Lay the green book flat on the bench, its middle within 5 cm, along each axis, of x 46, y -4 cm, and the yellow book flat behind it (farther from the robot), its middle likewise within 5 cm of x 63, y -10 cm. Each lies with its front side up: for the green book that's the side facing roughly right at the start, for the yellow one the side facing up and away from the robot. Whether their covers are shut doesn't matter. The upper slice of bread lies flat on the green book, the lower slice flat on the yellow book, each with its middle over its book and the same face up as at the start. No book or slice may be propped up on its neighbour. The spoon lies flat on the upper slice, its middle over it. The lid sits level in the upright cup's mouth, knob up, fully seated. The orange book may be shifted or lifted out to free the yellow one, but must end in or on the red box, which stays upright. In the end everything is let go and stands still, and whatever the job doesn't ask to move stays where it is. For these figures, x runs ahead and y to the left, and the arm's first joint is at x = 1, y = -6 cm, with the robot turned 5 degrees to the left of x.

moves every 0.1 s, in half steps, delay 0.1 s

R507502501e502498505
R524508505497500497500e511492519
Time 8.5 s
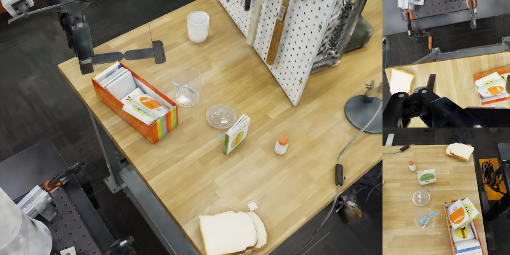C555 R448632382496598482455515588088e375555302

R551518510493498494500e527482540
R586530516488496492500e546472567
R618544523483492492500e570464596
R646558531481488493500e598460616
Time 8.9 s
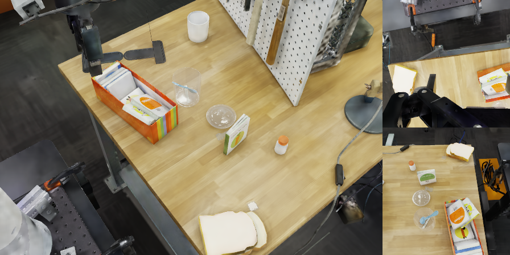C555 R456635382500598478455519587088e379553308

R666574537480484496500e628464627
R679594542482480499500e657472629
R685612546486478502500e684484621
R686630548490474507500e706502607
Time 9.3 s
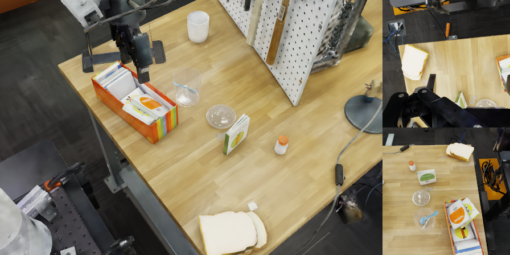C555 R479648385506595470450529581088e395549322

R682644549499472512500e721522587
R675656553506470513500e727542564
R665660550513472514500e727562540
R655660553520472515500e722578511
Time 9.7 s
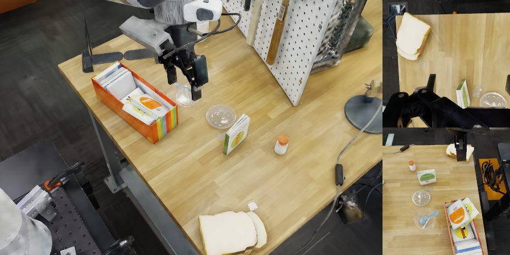C555 R503669390506595469438528574088e423552333

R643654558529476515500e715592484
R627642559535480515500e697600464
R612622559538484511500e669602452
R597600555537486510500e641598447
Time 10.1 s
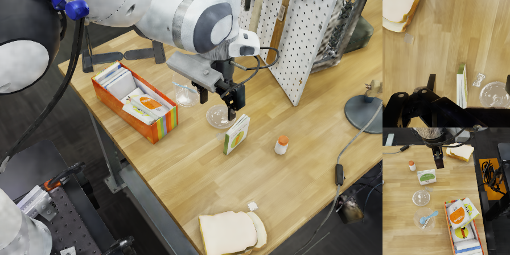C555 R521691395502598483429514569088e449563331

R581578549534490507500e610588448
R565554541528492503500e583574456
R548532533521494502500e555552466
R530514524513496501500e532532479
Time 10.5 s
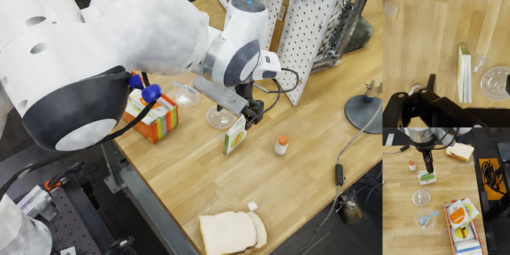C555 R531703399499600496427502568088e463573326

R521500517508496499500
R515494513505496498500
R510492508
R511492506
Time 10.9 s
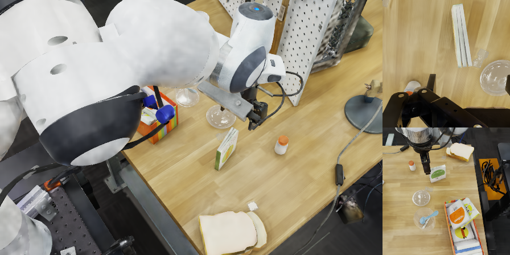C555 R532704401499600499427500568088e466576324

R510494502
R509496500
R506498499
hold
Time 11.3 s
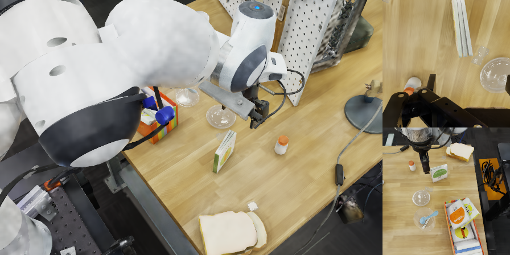C555 R533703401500600500426500567088e466576324

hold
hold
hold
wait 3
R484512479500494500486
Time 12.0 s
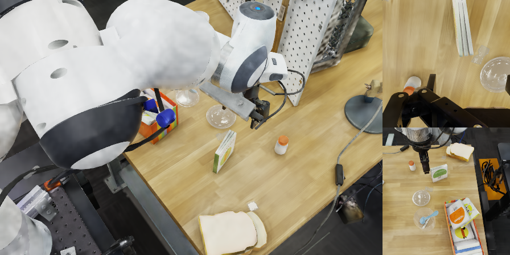C555 R533703402500600500426499567088e466576323

R469522455500486500486
R452534434500480500474
R441540419498476501483
R446546428497480499476
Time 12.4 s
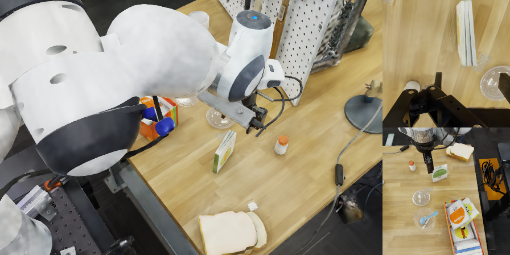C555 R530708396499600501420499561067e466576320

R454546442497484497484
R465532461497490497492
R478534475497494497495
R487534482497496499495
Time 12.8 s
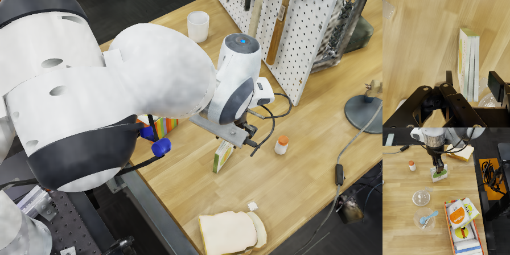C555 R525714390499600501417499555050e467577317

R493536485497498499495
R493528490
R495518494
R498510495498502496460
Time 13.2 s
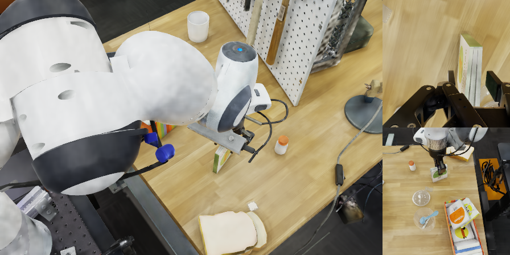C555 R524718389499600501416498554045e468578317

R499504494498502496460
R501502493497502497460
R499502492497502497468
R498498495497502499477
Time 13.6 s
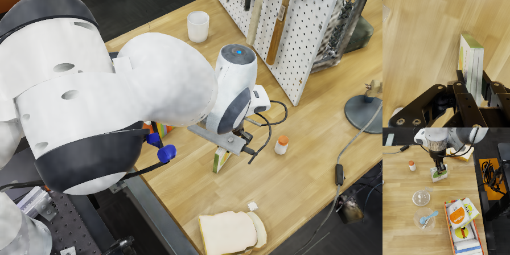C555 R524719389499600501416499554018e468578318

R499496494497502499483
R499496494497502499483
R499496494499502498483
R499496494
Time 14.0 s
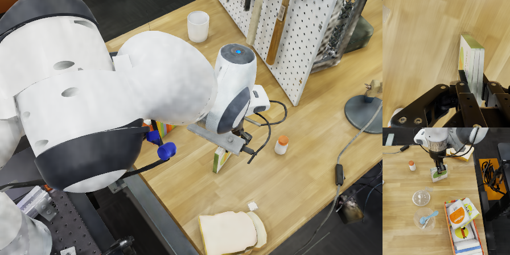C555 R524719389500600501416499554018e468578318

R499496494
R498496495
R497496497
R496476500
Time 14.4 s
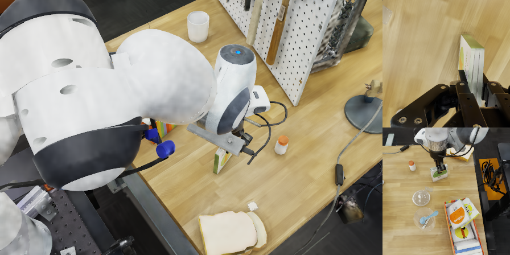C555 R524719388500600500416500555018e467577318

R496456502
R496458502
R495466502
R491480500
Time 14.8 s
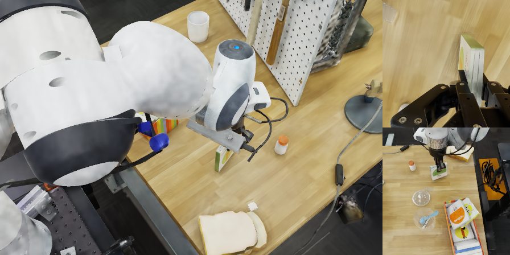C555 R525714389502600500416502555018e466575319

R491492500
R489496500501500506490
R492496501501500506490
R494496501
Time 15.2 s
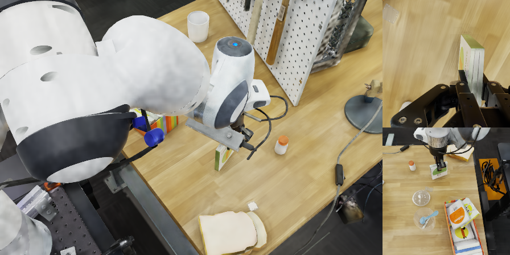C555 R524714389502600500417502555018e465574318

R496498500
hold
hold
hold
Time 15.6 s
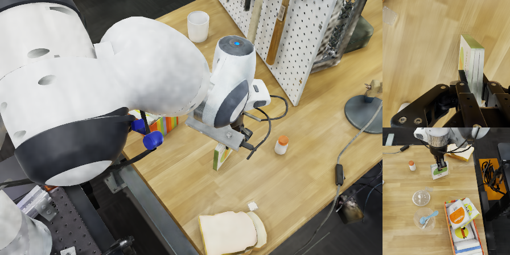C555 R524713388500600500416500555018e465574318

R502502504
R503502503
R503502503
R503502503
R503502503
R503502503
R503502503
R503502503
R503502503
hold
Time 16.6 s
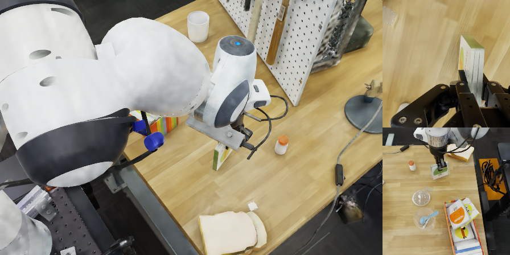C555 R524713388500600500416500555018e465574318

hold
hold
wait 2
R481502493493494485490
R463504486488490473490
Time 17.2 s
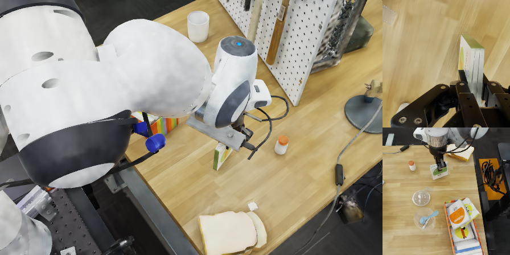C555 R524713389500600500416500554018e465574319

R444506479482488460490
R433502473480488452490
R428490467481488449490
R429480464483488448490
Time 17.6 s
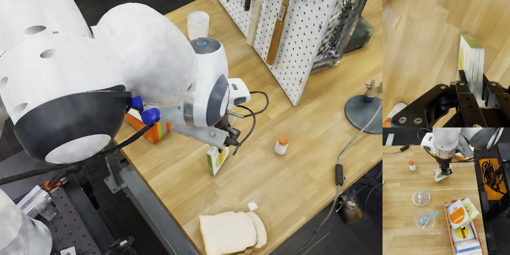C555 R517718387519598490414521546018e461571326

R429476464485486447490
R427476465486486449490
R426478463486486449490
R427480460484488450490
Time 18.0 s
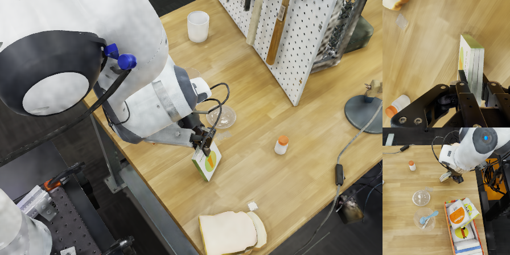C555 R508719384543589484419546535018e454566335

R428484462484488450490
R428490462484486450490
R443502471490488463490
R458516480496492476490
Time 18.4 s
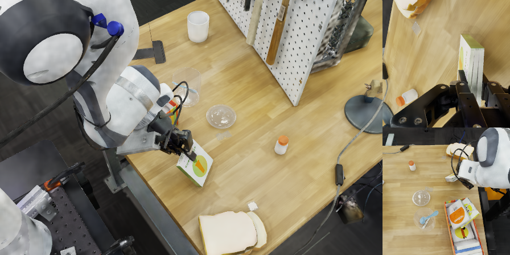C555 R499719380564574479430567524018e450565342

R474520486501496488514
R483524488503498497513
R482526490502500499525
R480524494503500501518
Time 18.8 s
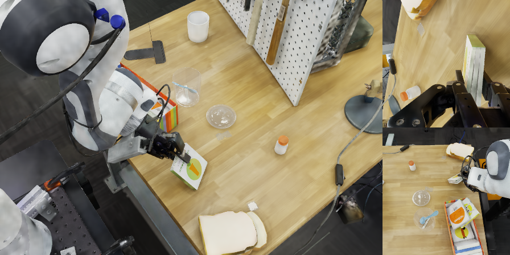C555 R497721379568570479434571522033e450567345

R471532500504500500509
R465540505
R464546508
R466546507
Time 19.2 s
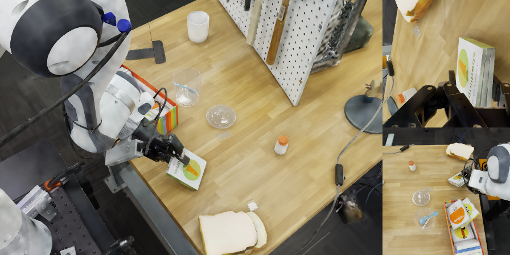C555 R494724379568570479434572522042e452569347

R472544506
R479534503
R484528503
R486526502
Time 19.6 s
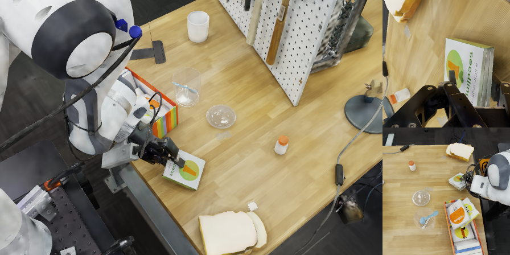C555 R492728380568570479434572522042e454572349

R485526500
R483528501
R482530499
R484526498
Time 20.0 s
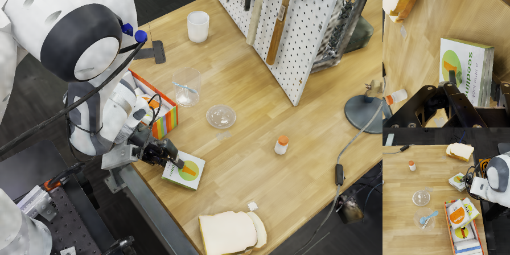C555 R491730380568570479434572523042e456574350

R487520499
R488514499
R490514498
R489514496
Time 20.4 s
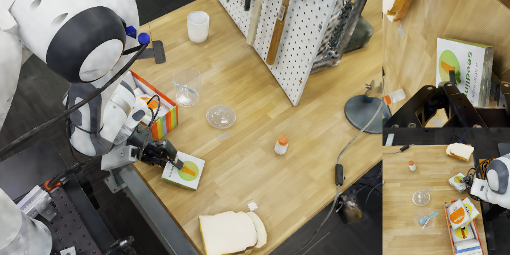C555 R491731381569570479434572522042e457575351

R488514497
R487514495
R489514494
R489514494
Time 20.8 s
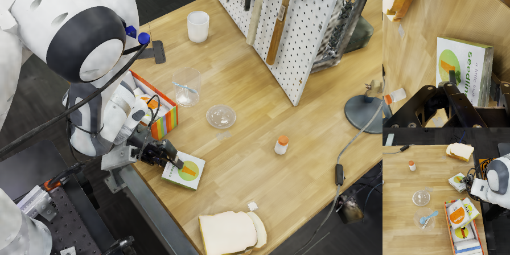C555 R491731381569569479435572523042e457575351

R489514494
R489514494
R477504497
R465494500
R450468505
R436440509500498504500
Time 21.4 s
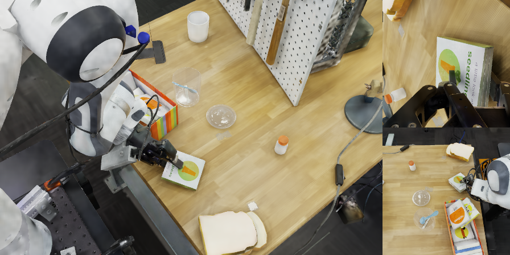C555 R490731381569569480434572523042e455574351

R418414522489490500500
R412394533478482495500
R412394538471476489500
R416404538467472484500
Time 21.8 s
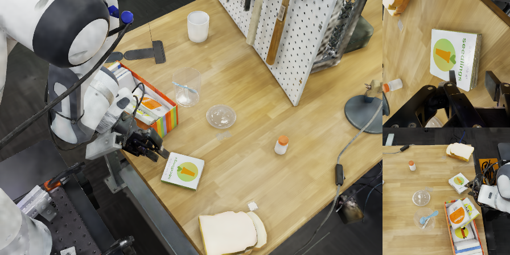C555 R478722388570568479433573515042e448570354

R431422527467476486500
R436432523466476487500
R438436524466478489500
R445442525469480490500
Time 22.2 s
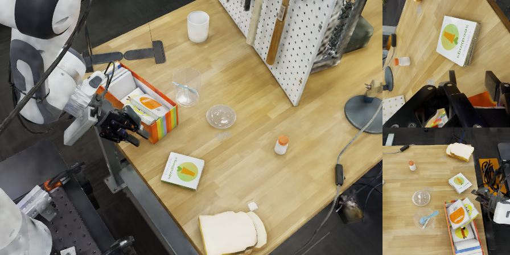C555 R467714394577560478438578495042e439567359

R443440534469478490500
R441440540466478489500
R444444536469480490500
R439446539467480491500
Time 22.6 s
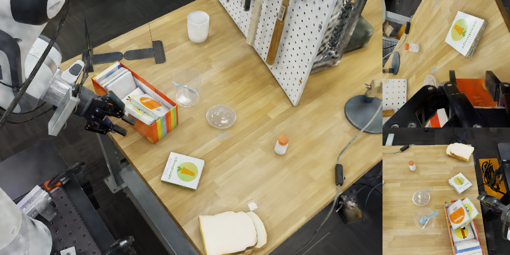C555 R458706400583552479444580477042e433567363

R437452540467480491500
R440458538468482492500
R456472524476490495500
R476494524481494497500
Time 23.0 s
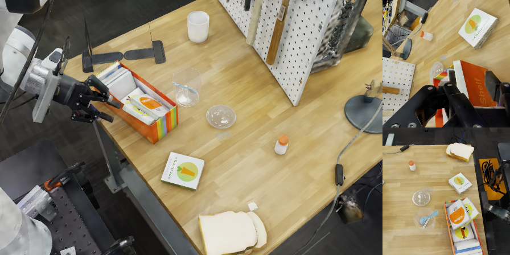C555 R450699407588545482452579462042e428568366

R492508526485498500500
R499516527487500501500
R502520528489500500500
R503520527491500500500
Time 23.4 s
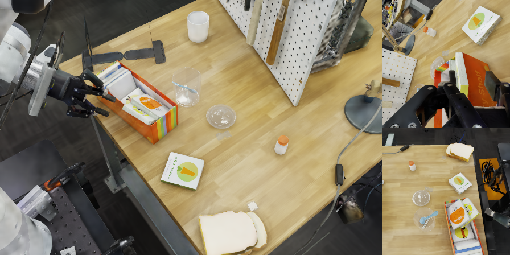C555 R448700410588543481453577458042e428570370

R504516524491498500500
R504514523493498499500
R504512523493496499500
R505510522493496499500
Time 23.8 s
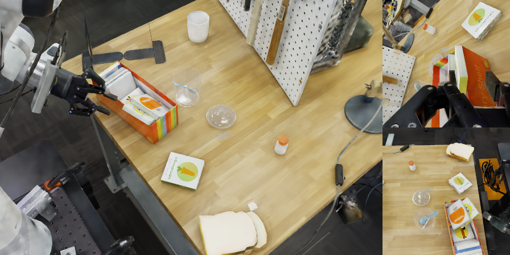C555 R448702413588543481453577456042e430574373

R504508518494496501500
R504504514
R504502509
R504498505
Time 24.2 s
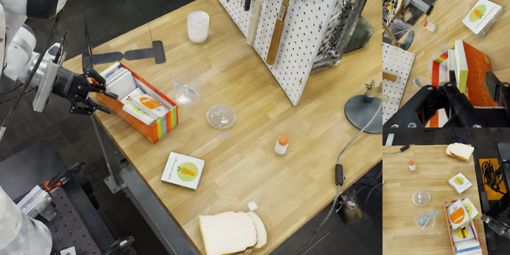C555 R448704415588543481453576455042e430575374

R504498505
R503498503
R503498503
R503498503
